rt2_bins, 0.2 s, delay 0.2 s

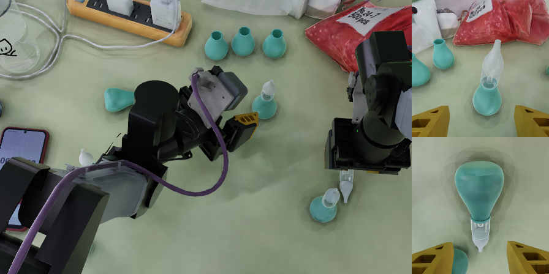R 324 -224 55, 0 2 -100, -13 -99 -2, 41. L 423 -58 71, 53 -79 -31, -83 -56 2, 50. Camera 58 10 801, 39 -2 -92, -4 -100 0

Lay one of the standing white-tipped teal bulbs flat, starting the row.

0 128 128 128 128 129 128 145 128 128 128 128 128 128 118
